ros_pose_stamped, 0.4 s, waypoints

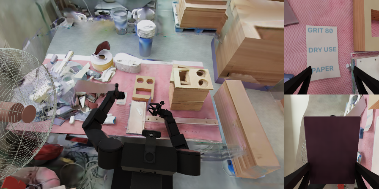R 480 12 151, 29 94 18, 2 18 -98, 71. L 593 282 87, 45 -26 -85, -3 -96 28, 74. Camera -183 37 1282, 57 3 -82, 10 -99 3
right_pose: {position: {x: 0.4799, y: 0.0115, z: 0.1510}, orientation: {x: -0.633, y: 0.107, z: -0.103, w: 0.760}}
right_gripper: {position: 0.0713}
left_pose: {position: {x: 0.5931, y: 0.2821, z: 0.0875}, orientation: {x: 0.963, y: 0.018, z: 0.230, w: 0.142}}
left_gripper: {position: 0.0744}

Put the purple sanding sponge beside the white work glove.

right_gripper: {position: 0.0639}
left_pose: {position: {x: 0.5678, y: 0.2391, z: 0.1127}, orientation: {x: 0.943, y: 0.034, z: 0.219, w: 0.248}}
left_gripper: {position: 0.1000}
